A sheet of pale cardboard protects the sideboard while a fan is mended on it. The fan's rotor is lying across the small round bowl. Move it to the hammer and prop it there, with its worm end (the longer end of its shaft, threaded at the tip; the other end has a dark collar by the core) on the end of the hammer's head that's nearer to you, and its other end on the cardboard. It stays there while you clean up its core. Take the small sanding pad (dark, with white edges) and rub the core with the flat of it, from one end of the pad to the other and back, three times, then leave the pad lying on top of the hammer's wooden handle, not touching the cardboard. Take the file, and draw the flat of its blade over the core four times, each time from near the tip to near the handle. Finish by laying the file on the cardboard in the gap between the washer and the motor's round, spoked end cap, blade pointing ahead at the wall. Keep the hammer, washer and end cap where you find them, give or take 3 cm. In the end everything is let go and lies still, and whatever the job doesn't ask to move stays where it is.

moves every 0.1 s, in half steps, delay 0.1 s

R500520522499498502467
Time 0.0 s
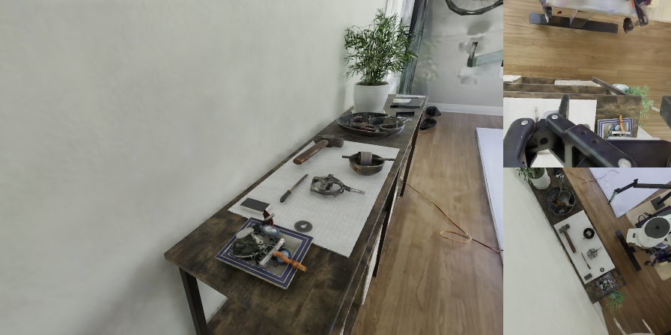C527 R578492349508597475447483417088e653430280

R503540544500498504467
R504560566500496504469
R501556563502496505479
R501560567502494505490
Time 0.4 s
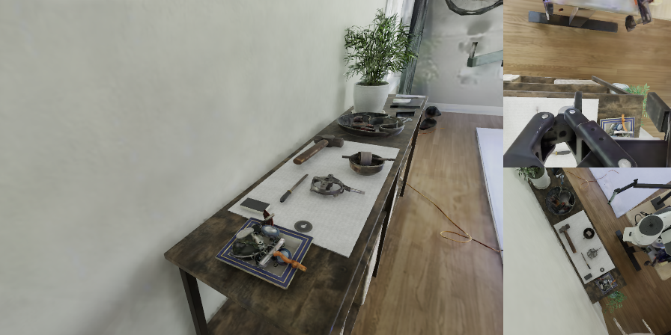C527 R578497354506596474447481417055e652429282

R501562572504494506500
R504568580504494506500
R505556567504494506500
R505558567504494506500
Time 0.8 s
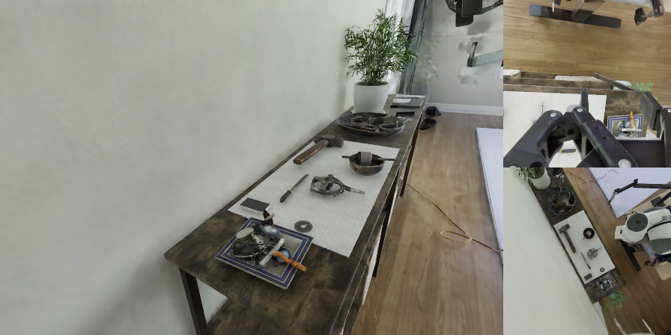C527 R578506363505596473449479416054e647428286

R504560571504494506500
R502566579504494506500
R502554565504494506500
R503556568504494506500
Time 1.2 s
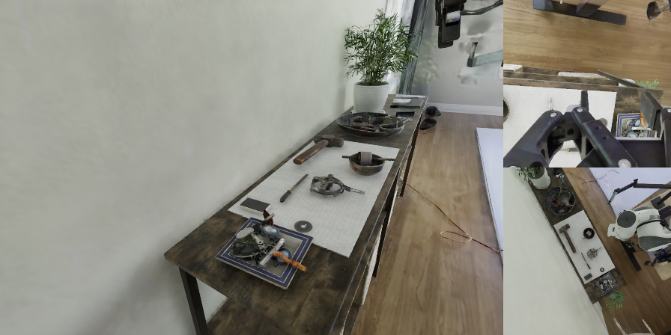C527 R579515373504596474452479415054e642428292

R498556572503494508500
R498560581502494510500
R497548567500496509500
R496550573501496507500
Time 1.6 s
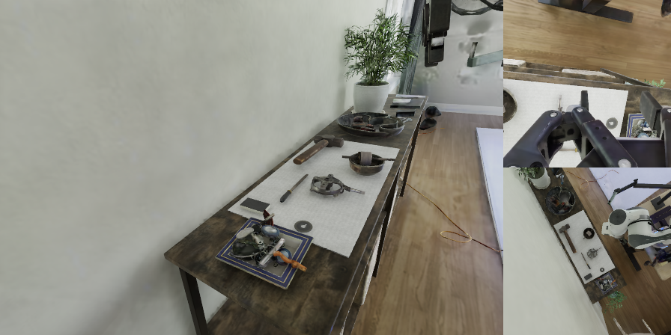C527 R581522380503596473454478414054e637428297

R494554577503496508500
R492560585502496510500
R494548573503496508500
R497552576501496507500
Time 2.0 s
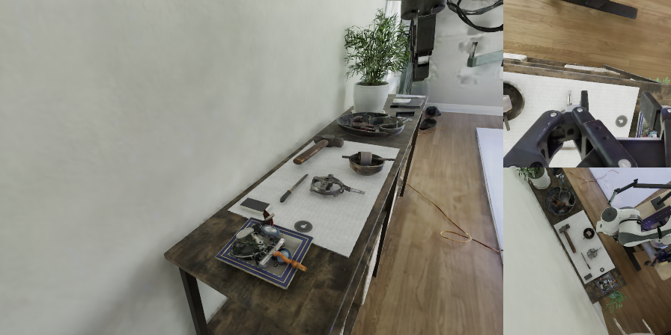C527 R581531389501596473456476414054e629429304

R495554580503494508500
R495560589502494510500
R497550576503496508500
R498552579501496507500
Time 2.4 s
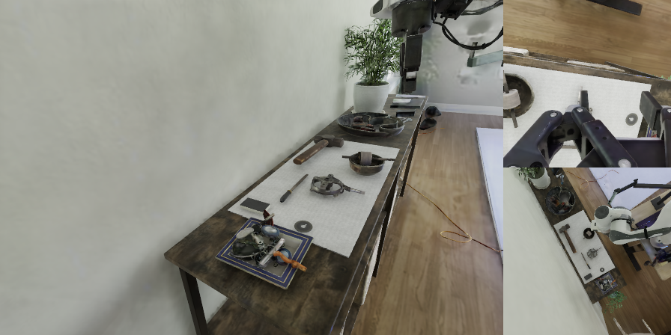C527 R581538397499596472458474413054e623431310

R496556582503496508500
R494560590503494508500
R496550578504494506500
R497554581504494506500
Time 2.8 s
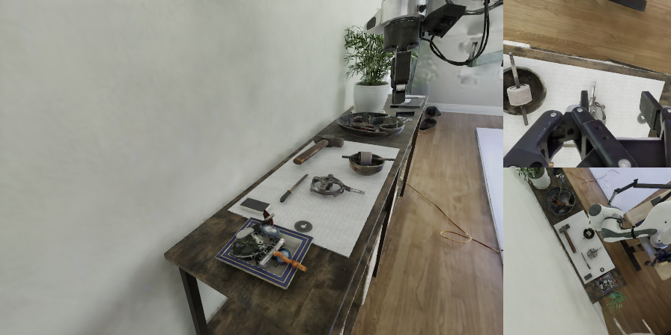C527 R581546405497596471460472413054e616435318

R498556583504494506500
R497562589503494508500
R498552579504496506500
R497556581503496508500
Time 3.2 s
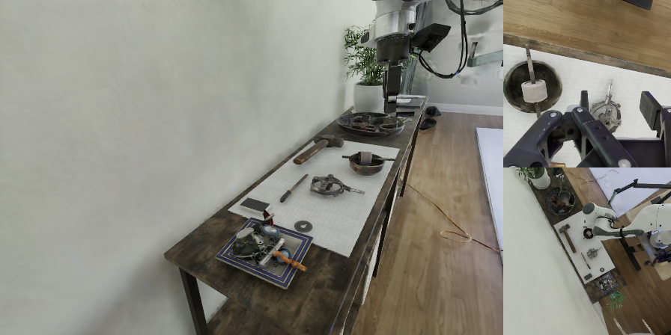C527 R582554414496595471462471412054e610441326

R493558583503494508500
R492562590505494509500
R494552577503494508500
R494556577503494508500
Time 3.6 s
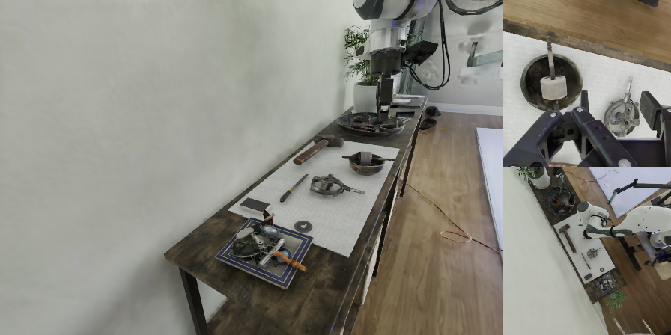C527 R583562423494595470464470411055e606449335

R493562579503494508500
R493564579503494508500
R492554567501494507500
R491554551501496507500
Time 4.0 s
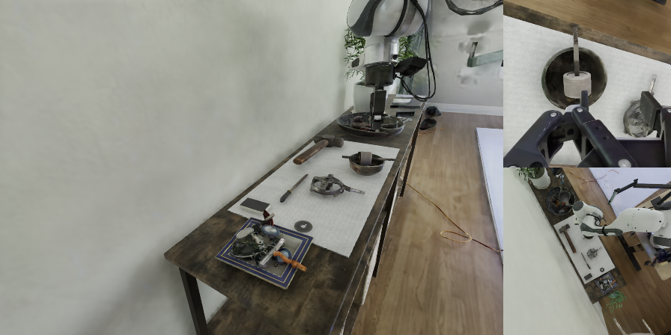C527 R583571431493595470467470411055e604456342

R489550537501496507500
R488544525501496507500
R488538521502498505500
R488530521504498506500
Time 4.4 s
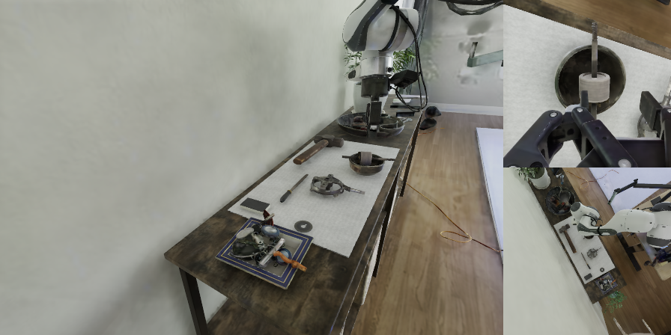C527 R583579433493595469468468411055e603462347

R490524522504498506500
R490522522505498507500
R491520522505498507500
R491522522505500507500
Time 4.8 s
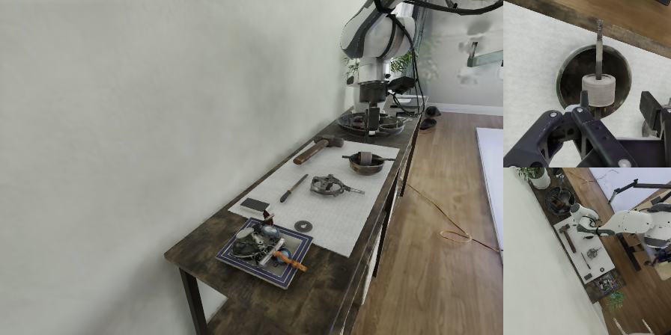C527 R582582434493595468469468411055e602465349

R491522522505500507500
R492516521506500505500
R492510521506498505500
R491504518506498505500
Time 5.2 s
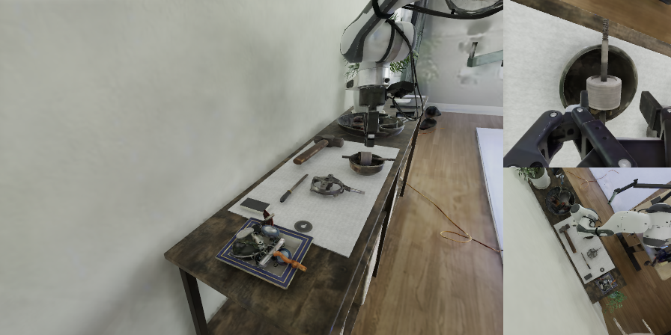C527 R582585434493595468468468411055e602466349

R491502518505498507500
R491502518506500505500
R494502517505500504500
R495500515
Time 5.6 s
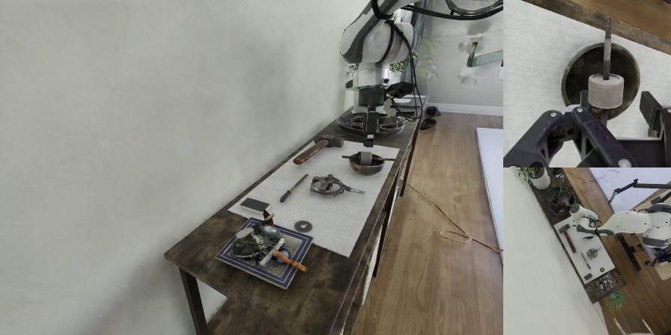C527 R582585435492595470469469410055e602466350

R496500509
R497502505
hold
hold
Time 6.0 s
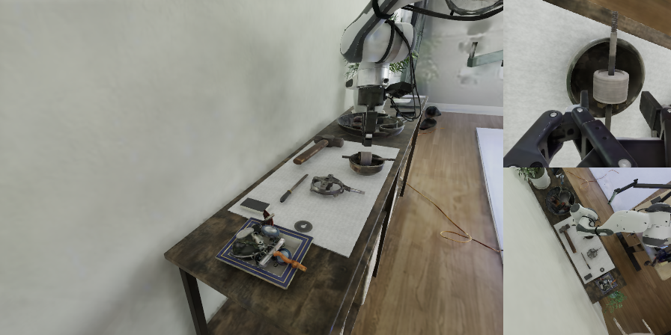C527 R581585436491595470469469410055e602467350

hold
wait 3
R499520493
R496542485
R494554480
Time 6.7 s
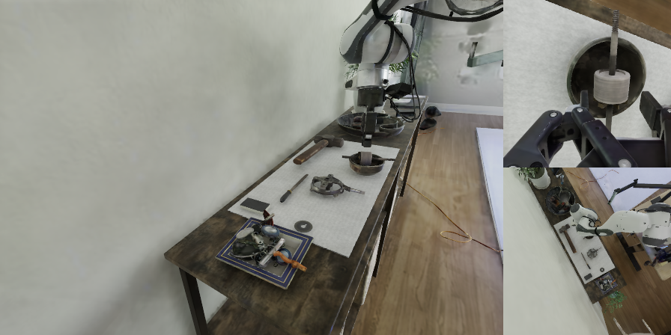C527 R581586436491595470470469410055e602468351

R497562474
R499550475
R501534479
R501516485
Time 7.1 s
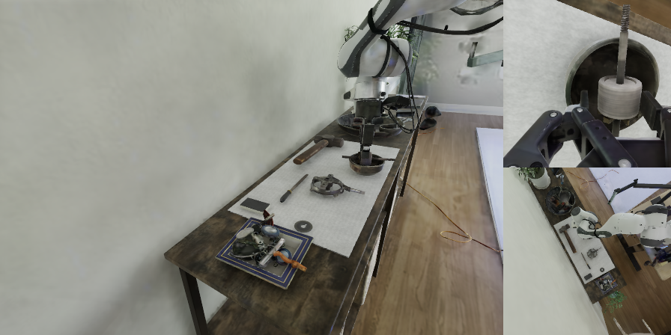C527 R580595434491595470469469410055e601470352

R502504487
R503498490
R503498490
R503498490
R503498490
R503496490502500501460
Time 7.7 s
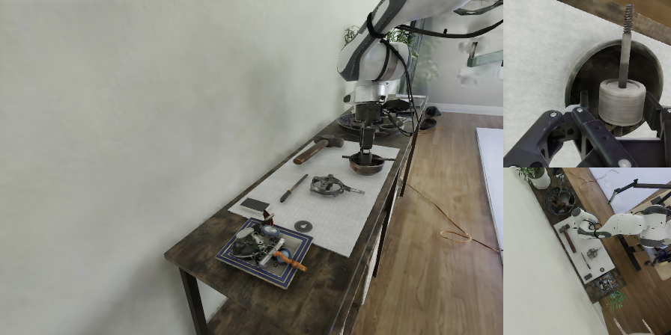C527 R580596434491595470469469410055e601471352

R503496490502500501460
R502492492502500501460
R501492494500500500460
R499492493499500502460
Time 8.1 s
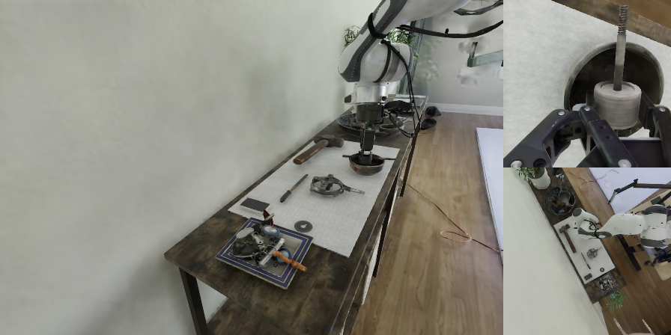C527 R580596433491595471469469410044e601470351

R499492497499500502460
R498492499
R497492501
R497452505502488496490
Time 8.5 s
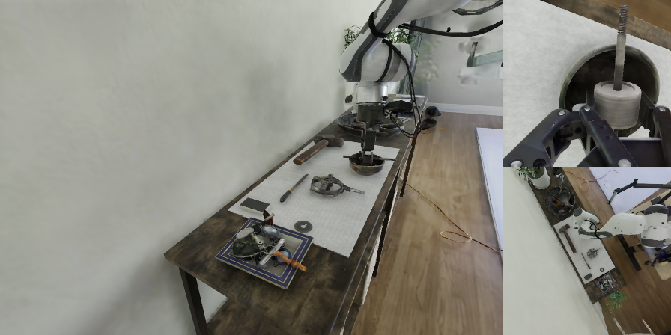C527 R580596432490595471470469410044e601468350

R497414510505476494490
R498408519508462488490
R498416523509454486490
R499444530510448485490
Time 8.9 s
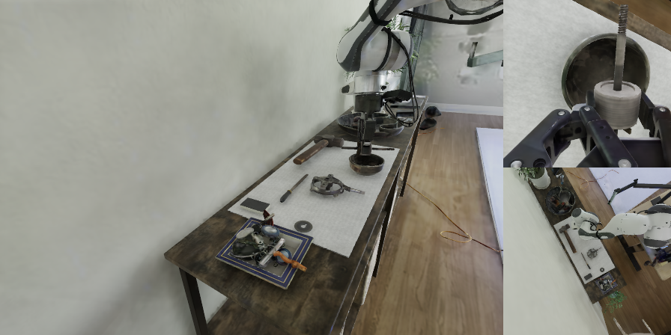C527 R578585435496597475483475405044e600465348

R502470537510446485490
R505490545510446483490
R503500553512446484490
R502506561514446485490
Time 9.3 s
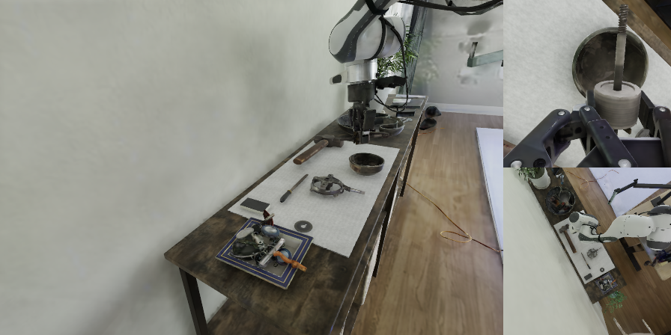C527 R577580438506598481508481402044e599463346

R498512568518446486490
R497514572518446486490
R495516571519446489490
R493514570519446489490
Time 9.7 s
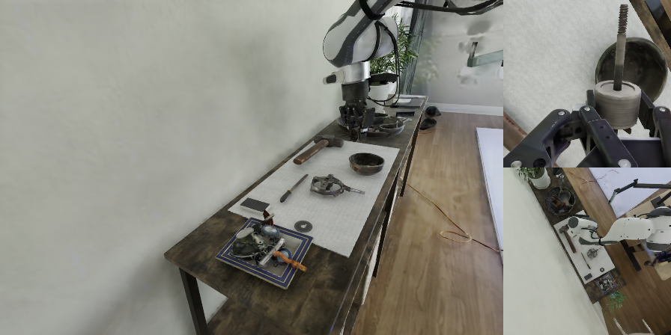C527 R576580445513599492533488406044e597464345

R493514570520446492490
R493514570519446493490
R494514568519446493490
R494514564518446495490
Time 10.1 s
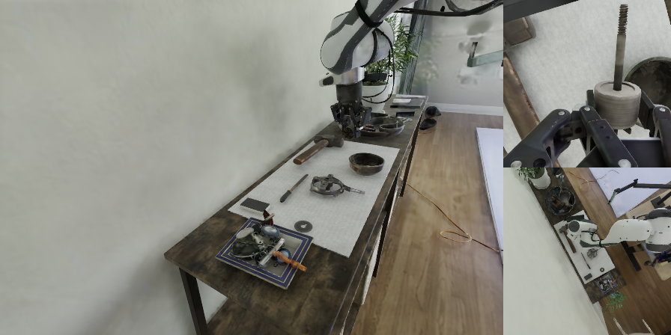C527 R574580454515599507560497420044e596465346

R496516560519446498490
R496518558518446500490
R499520557517446502490
R500524555517446502490
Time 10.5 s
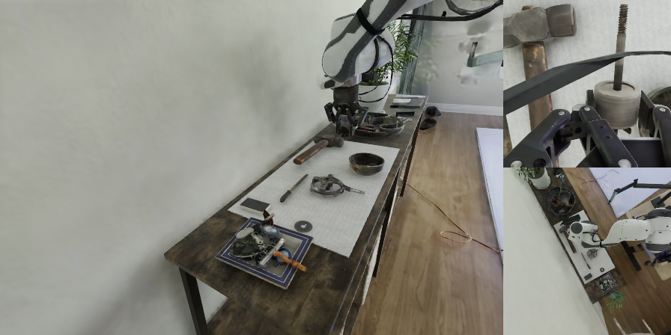C527 R572581460511598518577504436044e597466347

R498528555516446503490
R497540552515446505490
R498552550515446505490
R501562540512456503490
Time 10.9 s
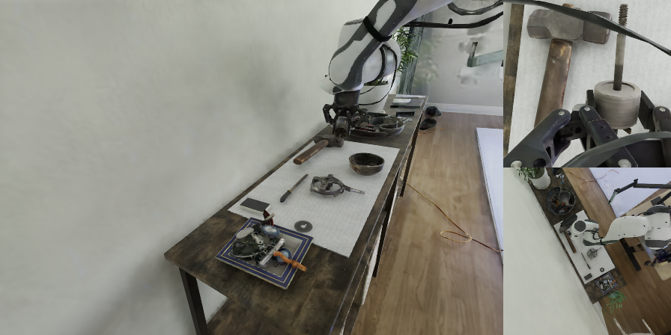C527 R570585466500596528592511463044e601467350

R502564532510468503490
R503560526506478501490
R500552522505484503490
R501544521504486502490
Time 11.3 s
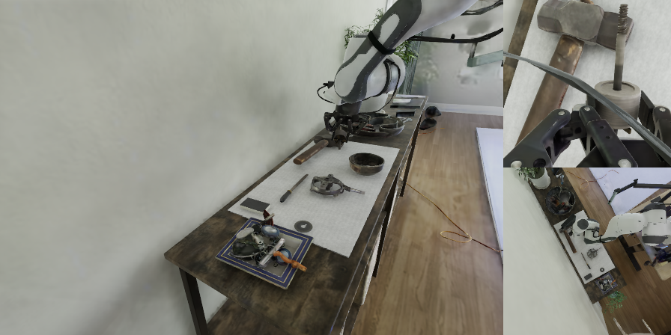C527 R570592467495595531596513475044e604470353

R501538521504490502490
R504534520504492502490
R505534522504492502490
R506536520504492502490
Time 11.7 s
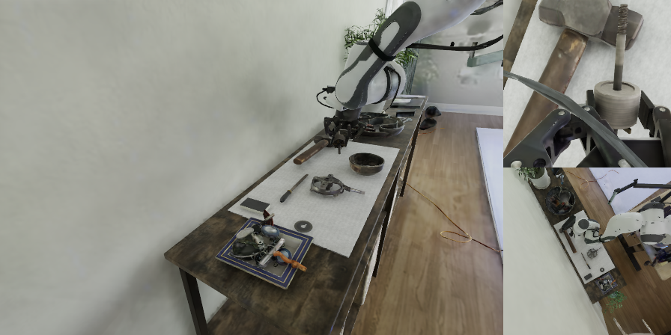C527 R570595467493595531597514479044e605472355

R506534520504494502490
R506528520
R506522520e519526520
R504518520e518522518
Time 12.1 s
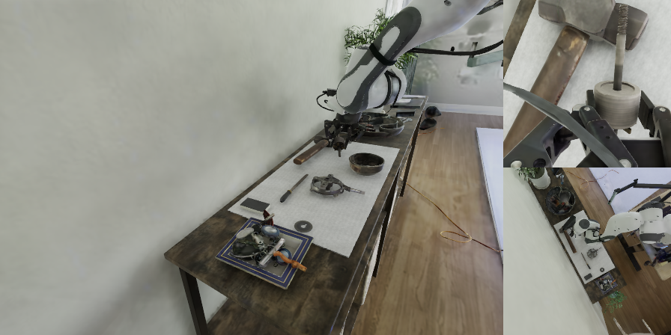C527 R570597467491594532597515482044e607473356

R506516520
R507514519
R503512517
R497508512
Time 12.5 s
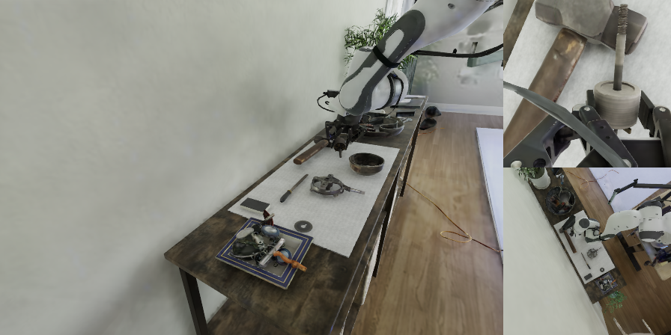C527 R571599469491594532597515482044e608475357

R495504506
R495500502
hold
R502496496
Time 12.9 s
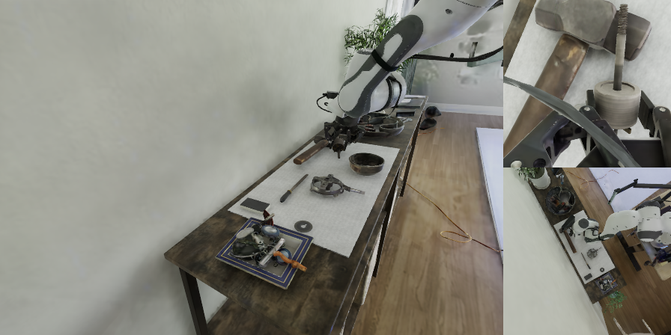C527 R570599470491594533597516481044e608476358

R504498497
R504498495
R504498495
R504498495
R504498495
R504498495
R504498495
R504506495
R504512495496498498490
R504512495
R504512495
R503510495
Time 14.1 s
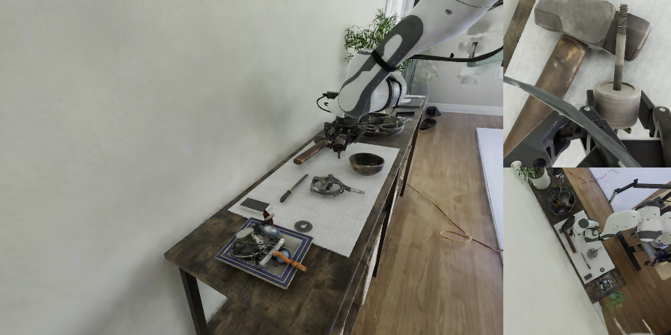C527 R570600470491594533597516481044e608477358

R502508496
R500508496
R500508496
R500508496
R499504497
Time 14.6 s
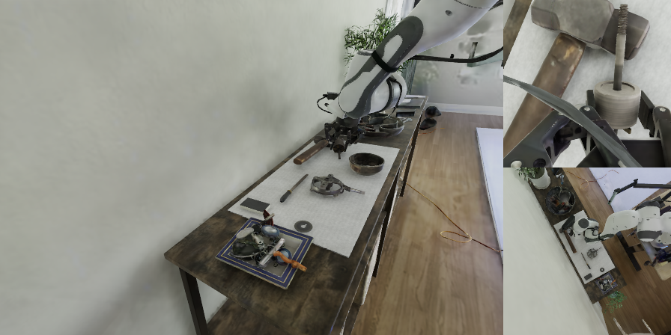C527 R571601470491594532597515481044e608477358

R498502499500498500523
R497500501500498500523
R496498503500500500523
R497500501500500500515
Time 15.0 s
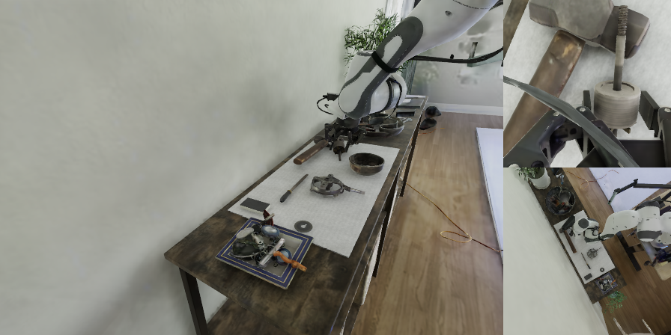C527 R571601470491594532597515482060e608477358

R498502499500500500506
R499504497
R510464474
R519422451
R505412429496514500500
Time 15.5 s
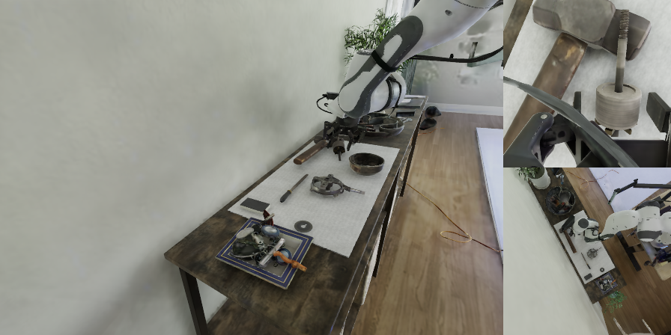C527 R571597469491594532597515482067e608473356

R491412409491526500500e493396432
R484434408489530499500e484414437
R467460407487540498500
R459480409487548498500
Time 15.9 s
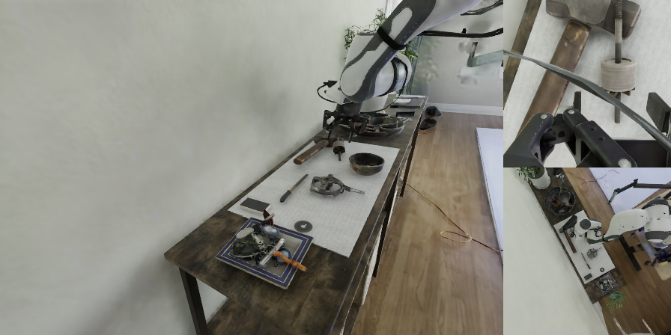C527 R567588460493595529595515471067e606465351

R471492431490540497500
R465496434491542500500
R462494435490548502500
R476492448493540501500
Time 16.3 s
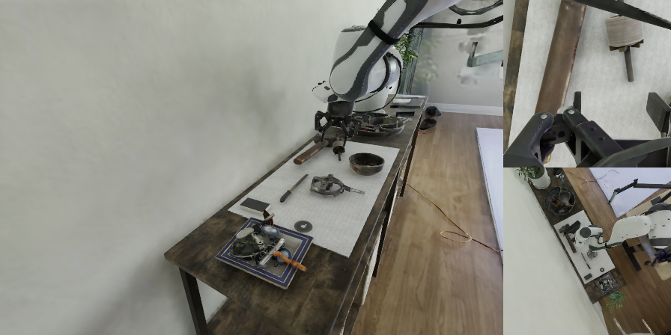C527 R559588451499597524587513453067e601462346

R465490443490544502500
R457488437489550504500
R466488450492542503500
R456488448493544505500
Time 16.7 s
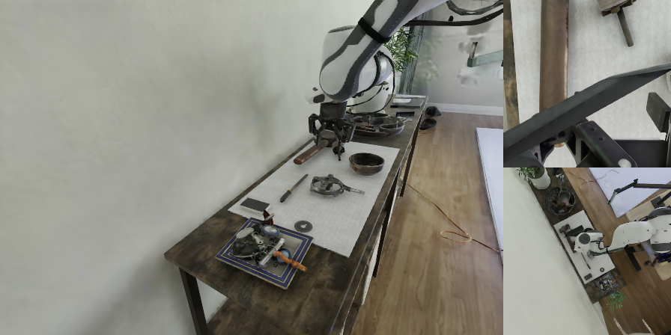C527 R552588443502598519577510437067e596461343

R449488444492548507500
R463490458493540505500
R456488452493544505500
R449488449492548507500
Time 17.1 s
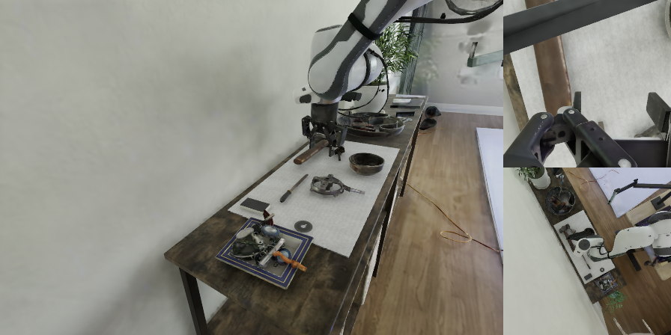C527 R545588436503599514564509424067e593461339

R460488459493540505500
R452488452495544506500
R446488450494548508500
R457488459495542506500
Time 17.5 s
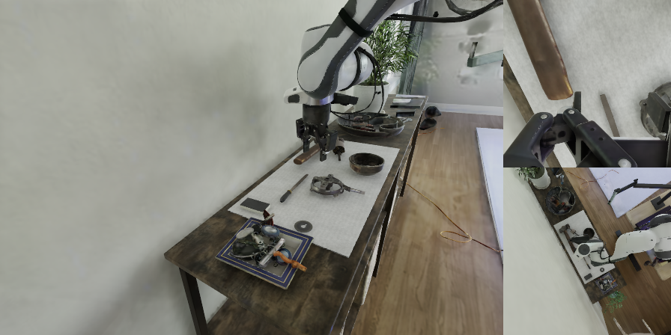C527 R537588429502599510547508412067e590461337

R452488452494544508500
R447488448494548508500
R459488460497540507500
R454488453496544509500
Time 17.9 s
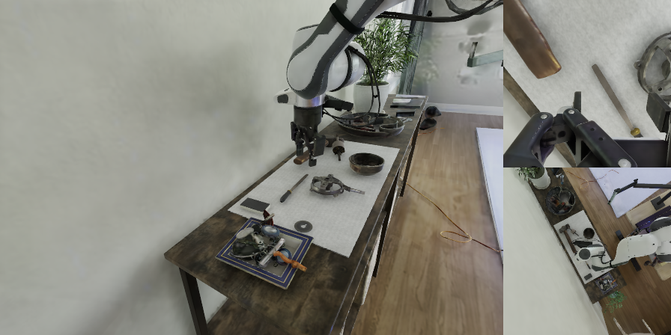C527 R529588422500600507530506405067e587460334

R447488448495548511500
R461488457496540509500
R455488450496542509500
R451488445497548510500
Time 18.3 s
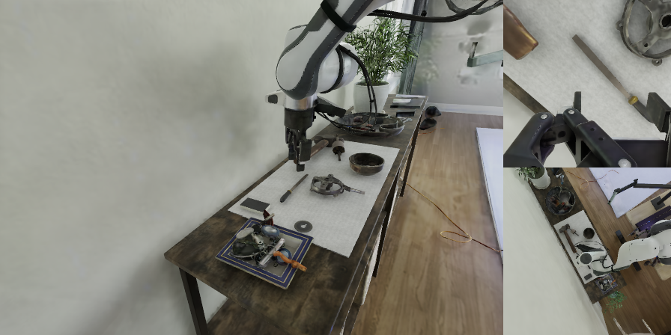C527 R520587414496600504509504401067e585460331

R463488453498542508500
R456488448500544509500
R451490445501548512500
R463490458501542512500e498482472
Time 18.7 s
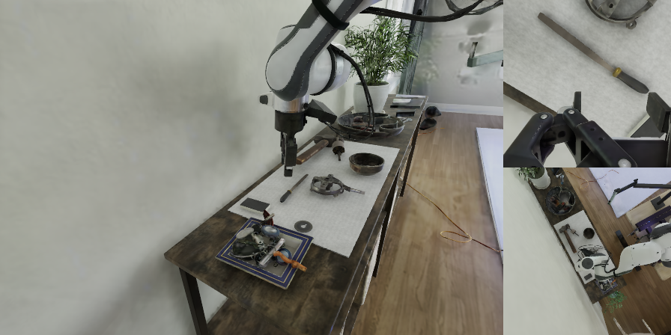C527 R513587408493600502492502400067e583460329

R458490453503544512500e495482469
R454490449504548515500
R463490458503542512500
R455496450505544513500
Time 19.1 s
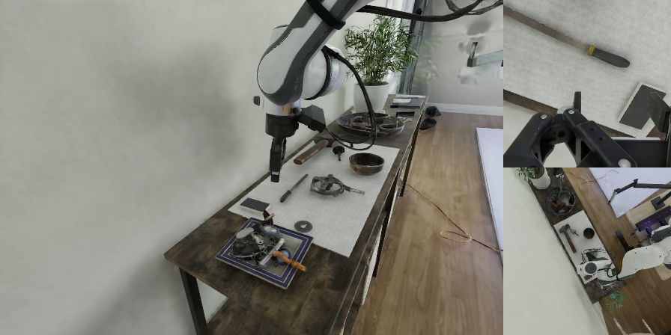C527 R505587401489599504473501404067e581459325

R455498451505544513500
R460500459506540512500
R470512470506534510500
R478520485505528507500
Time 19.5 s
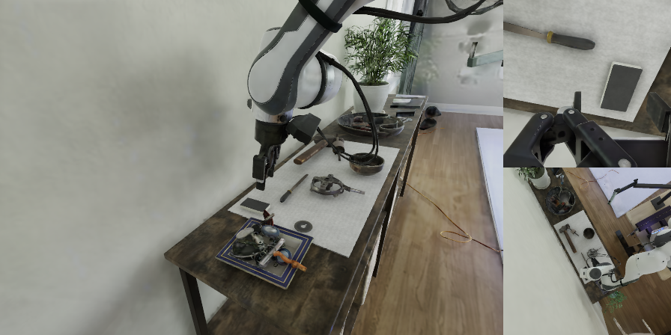C527 R498587393485599506458499409067e578459322

R487528496505524507500
R489532504506520505500
R490530506506516505500
R488526506506514505500
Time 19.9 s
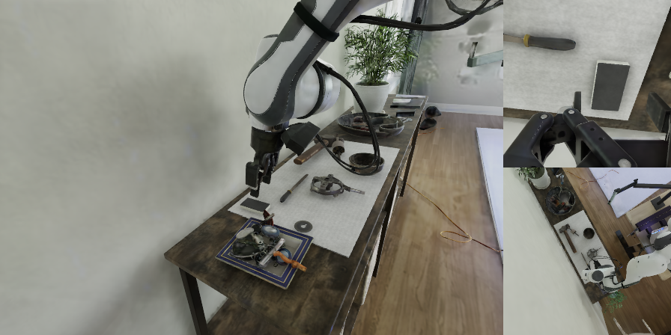C527 R496591391485599507452499412067e576461320

R486522506506514505500
R484520506506514505500
R483520507506514505500
R483516507506512505500
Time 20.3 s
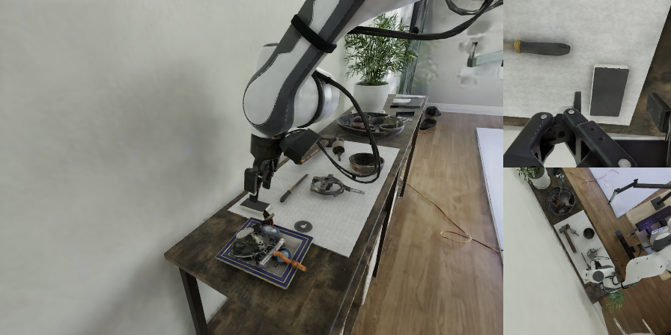C527 R495594390484598508449499414067e575462320

R484512510506510505500
R488508512506508505500
R489504514505508503500
R489504513505508503500
